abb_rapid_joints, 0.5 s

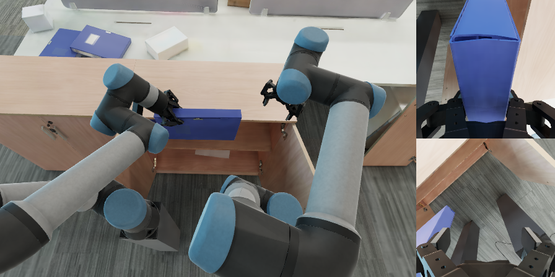R joints -203 -116 117 -89 -89 17, 329 -241 741, -3 3 -100, -64 -77 0, 85. L joints -209 -115 138 -137 -113 -122, 337 104 680, 13 -53 -84, 99 0 15, 37. Camera -150 2 1402, 48 -1 -88, 2 -100 2
T_ROB_R: MoveAbsJ [-203.2,-115.9,116.6,-88.8,-89.2,16.6], vmax, fine, tool0;
T_ROB_R: g_MoveTo 85.0;
T_ROB_L: MoveAbsJ [-209.1,-115.0,137.7,-136.6,-113.5,-121.5], vmax, fine, tool0;
T_ROB_L: g_MoveTo 37.5;

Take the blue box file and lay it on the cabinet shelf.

T_ROB_L: MoveAbsJ [-208.5,-115.0,136.9,-135.1,-114.3,-121.0], vmax, fine, tool0;
T_ROB_L: g_MoveTo 0.2;
